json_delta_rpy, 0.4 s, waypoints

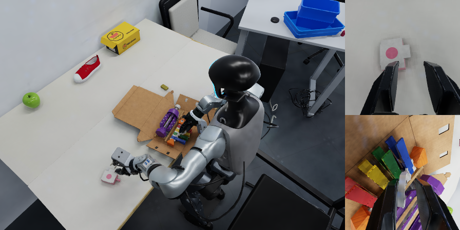R 180 39 47, 22 66 -72, 23 68 70, 20. L 265 345 68, 68 27 -68, 29 -95 -9, 31. Camera -145 516 958, 37 -46 -81, -78 -63 0

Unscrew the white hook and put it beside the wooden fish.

{"right": {"position": {"x": 0.0, "y": 0.0, "z": 0.3}, "rotation": {"roll": 0.1, "pitch": 0.0, "yaw": 0.0}}, "left": {"position": {"x": -26.3, "y": 29.0, "z": -12.4}, "rotation": {"roll": -4.9, "pitch": -1.4, "yaw": 6.0}}}
